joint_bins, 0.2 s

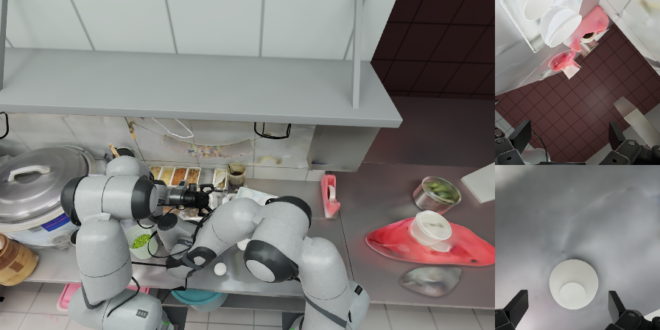R joints 48 27 16 -121 -12 147 103, 251 220 45, -1 1 -100, -52 -86 0, 88. L joints -9 24 14 -133 -87 85 19, 461 67 200, -1 -100 -4, 73 -3 68, 88. Camera -130 -54 1144, 65 1 -76, 4 -100 2

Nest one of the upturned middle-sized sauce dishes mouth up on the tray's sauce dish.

127 128 128 128 128 128 127 253 128 128 128 128 128 128 128 255
